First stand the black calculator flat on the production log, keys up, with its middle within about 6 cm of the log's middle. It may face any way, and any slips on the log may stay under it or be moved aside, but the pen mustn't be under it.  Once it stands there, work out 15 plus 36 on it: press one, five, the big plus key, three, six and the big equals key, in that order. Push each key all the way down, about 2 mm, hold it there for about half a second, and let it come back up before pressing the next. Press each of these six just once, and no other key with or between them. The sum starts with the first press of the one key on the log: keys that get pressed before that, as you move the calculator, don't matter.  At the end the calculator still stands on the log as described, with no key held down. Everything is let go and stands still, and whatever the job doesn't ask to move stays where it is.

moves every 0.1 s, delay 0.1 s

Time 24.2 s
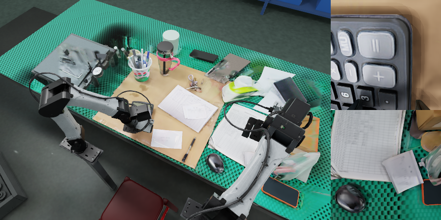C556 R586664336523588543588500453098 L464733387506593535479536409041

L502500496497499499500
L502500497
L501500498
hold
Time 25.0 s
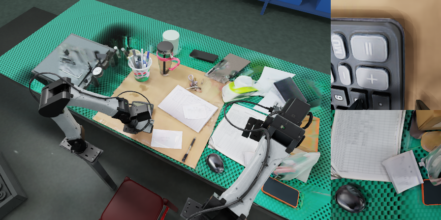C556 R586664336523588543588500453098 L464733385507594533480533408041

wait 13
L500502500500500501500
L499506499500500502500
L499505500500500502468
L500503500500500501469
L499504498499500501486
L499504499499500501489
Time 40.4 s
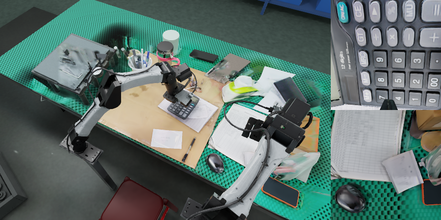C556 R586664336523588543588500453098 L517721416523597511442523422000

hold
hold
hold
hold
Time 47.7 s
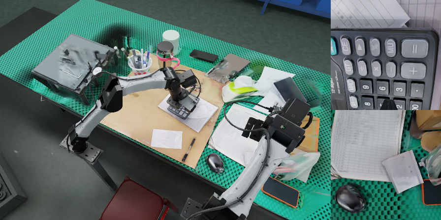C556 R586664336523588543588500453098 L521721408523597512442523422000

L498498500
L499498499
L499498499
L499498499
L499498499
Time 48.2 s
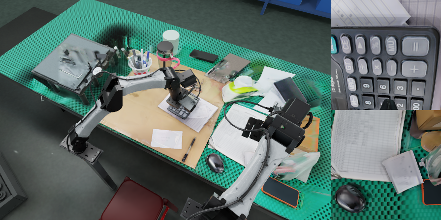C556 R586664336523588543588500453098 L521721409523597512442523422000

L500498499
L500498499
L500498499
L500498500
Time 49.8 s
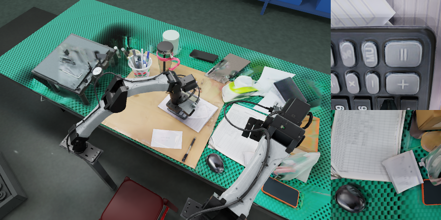C556 R586664336523588543588500453098 L520730408516598508440516421000

L493542497497500508500
L496524499499500505500
L499507500501500501500
L502485502502500497500
L504464502504500492500
L506465505504500493500
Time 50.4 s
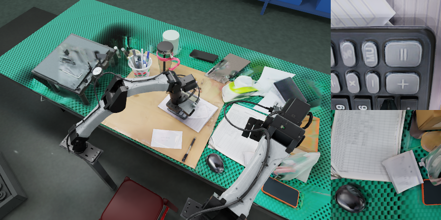C556 R586664336523588543588500453098 L520729408517598508441517421000

L507474508503500495500
L507491509
L508500511
L508506510
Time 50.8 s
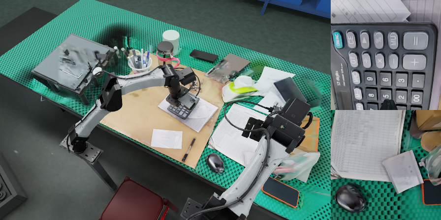C556 R586664336523588543588500453098 L521718410524597511442523422000

L508513509
L506519505
L505520503
L504518502
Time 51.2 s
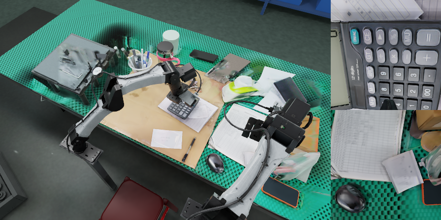C556 R586664336523588543588500453098 L522716412525596512442524422000

L504517502
L504517502
L504517502
L502515501
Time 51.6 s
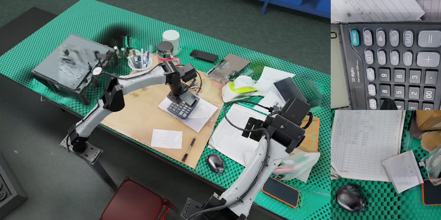C556 R586664336523588543588500453098 L522717412524596511442524422000

L501509500
L501502500
hold
hold
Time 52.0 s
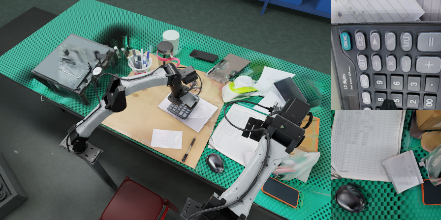C556 R586664336523588543588500453098 L523720412522597511442522422000

hold
L501514500500500502500
L502528500498500505500
L499541499497500508500
L494549497496500510500
L492538496497500508500
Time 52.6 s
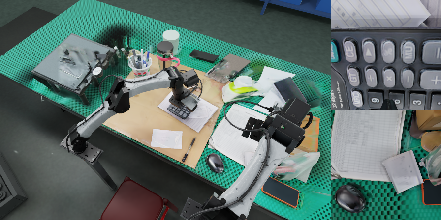C556 R586664336523588543588500453098 L523728412519598509441518422000

L491535496497500508500
L489544495496500510500
L489544495496500510500
L489544495496500510500
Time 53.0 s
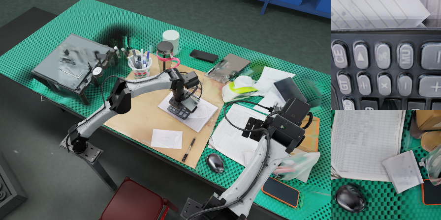C556 R586664336523588543588500453098 L523730412517598508441517421000

L492525496498500506500
L496506498500500502500
L498485499502500498500
L500464500503500494500
L504465490503500494500
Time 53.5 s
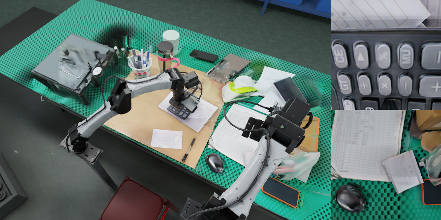C556 R586664336523588543588500453098 L523729412517598508441517421000

L507467482503500494500
L507474478502499496500
L506482477
L504486479
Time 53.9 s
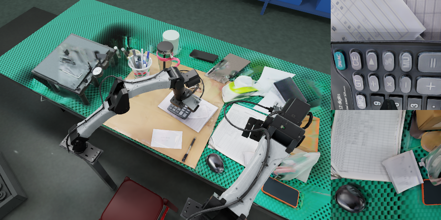C556 R586664336523588543588500453098 L526724409522597510441521422000

L502486485
L502485488502498498500
L501485489502498498500
L501485489502499498500
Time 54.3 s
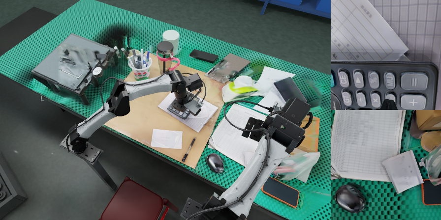C556 R586664336523588543588500453098 L527724405522597509441520422000

L501485489
L501485488
L500485491502498498500
L499485493502498498500
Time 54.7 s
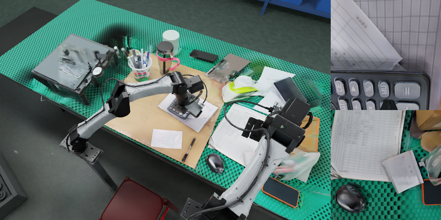C556 R586664336523588543588500453098 L528724402522597509441520422000

L498485496502498498500
L497485497
L497484497
L497484497
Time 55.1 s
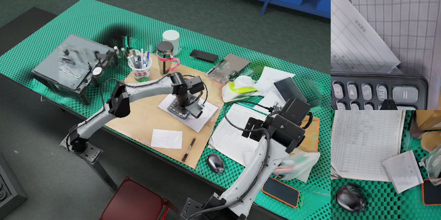C556 R586664336523588543588500453098 L529724401522597509441520422000

L499486497
L500491498
L499498499
L499503499
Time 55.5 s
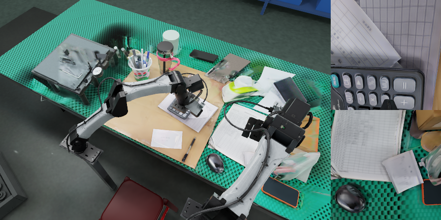C556 R586664336523588543588500453098 L528720401524596511442523422000

L499503500
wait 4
L499515498499501504500
L497530496498501507500
L498531496498500507500
L496545496497500509500
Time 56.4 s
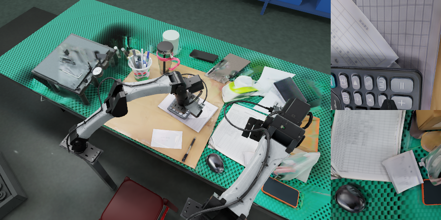C556 R586664336523588543588500453098 L528721400523597510442522422000

L493555497496500512500
L493551498496500511500
L492550498497500510500
L493543498497500509500
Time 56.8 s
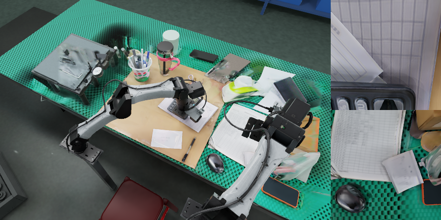C556 R586664336523588543588500453098 L527730399516598508441516421000

L492541498497500509500
L493540498497500509500
L496521500499500505500
L500502501500500501500
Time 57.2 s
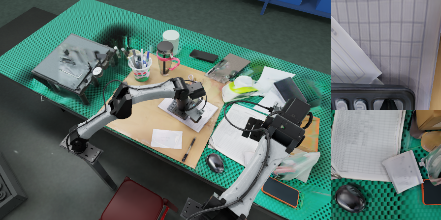C556 R586664336523588543588500453098 L527731399516598508441516421000

L502481502501500496500
L505460502503500491500
L503445509503498491500
L501438517503497491500
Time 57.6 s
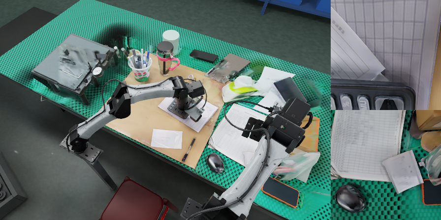C556 R586664336523588543588500453098 L527726399518598509441518421000

L498444530504494490540
L495455540504492489540
L485466549504490491540
L483464551505489489540
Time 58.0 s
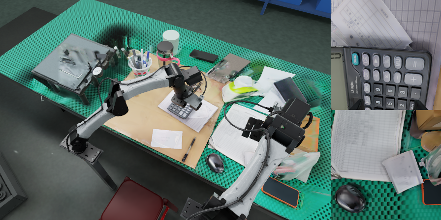C556 R586664336523588543588500453098 L527710406527595513447526419043

L482469540504491491540
L483479527503494494530
L488491517501496497515
L490498513500497499505
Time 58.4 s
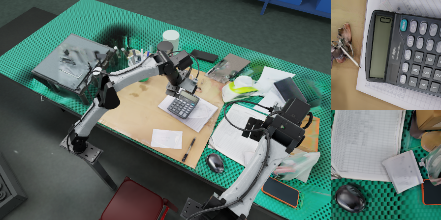C556 R586664336523588543588500453098 L522700419536591521458536416095

L492498512500497499500
L492496513501497498500
L492493512501497498500
L492492512501497498500
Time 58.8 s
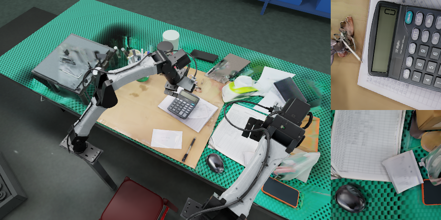C556 R586664336523588543588500453098 L520700421536591523460537416097

L492493512501497498500
L494495510
L495497508
L496497507
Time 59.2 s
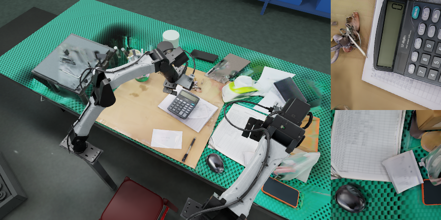C556 R586664336523588543588500453098 L519699423537590524462538415097

L496497506
L496497506
L496497506
L497497505
L498498503
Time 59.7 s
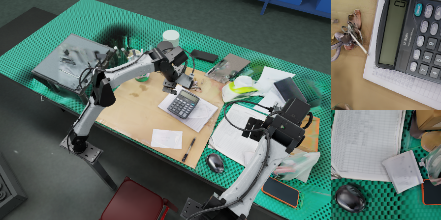C556 R586664336523588543588500453098 L518699424537590524463538415097

hold
hold
hold
hold
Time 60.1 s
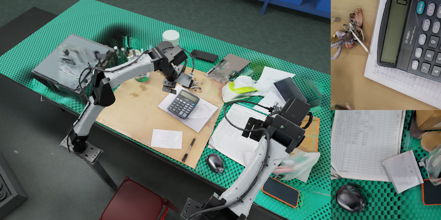C556 R586664336523588543588500453098 L518698425537590525464538415097

hold
hold
hold
hold
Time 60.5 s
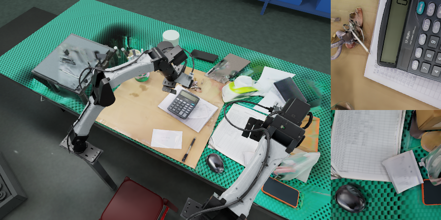C556 R586664336523588543588500453098 L518698425537590525464538415097

hold
hold
hold
hold
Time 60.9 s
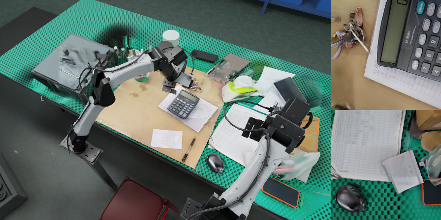C556 R586664336523588543588500453098 L518698425537590525464538415097

done
